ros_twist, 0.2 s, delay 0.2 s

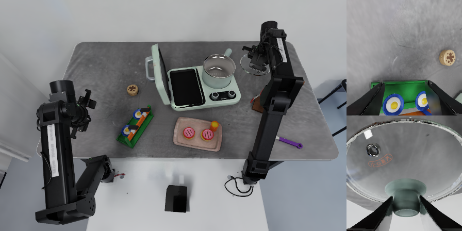R 543 -398 154, 43 -22 -88, 46 89 0, 29. L 182 339 221, 49 10 -87, 84 -32 44, 46. Camera -177 5 860, 49 2 -87, 2 -100 -1

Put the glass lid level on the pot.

right_twist: {linear: {x: -0.110, y: 0.178, z: 0.113}, angular: {x: -0.01, y: -0.03, z: 0.46}}
right_gripper: {position: 0.000}
left_twist: {linear: {x: 0.000, y: 0.000, z: 0.000}, angular: {x: 0.00, y: 0.00, z: 0.00}}
left_gripper: {position: 0.046}
